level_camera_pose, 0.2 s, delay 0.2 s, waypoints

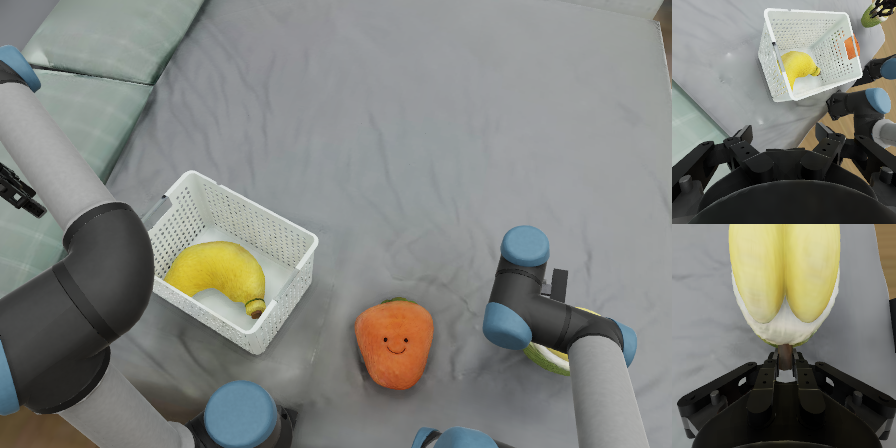R 372 1058 408, 21 97 -8, -31 -1 -95, 15. L -557 835 551, 44 89 -13, 60 -40 -69, 85. Camera 1180, 0 86 52, 100 0 0
R593765352521597492469499405015 L361709388544589487560460431085

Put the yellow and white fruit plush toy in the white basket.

R559738385509599496509495401000 L361709388544589488560460430085
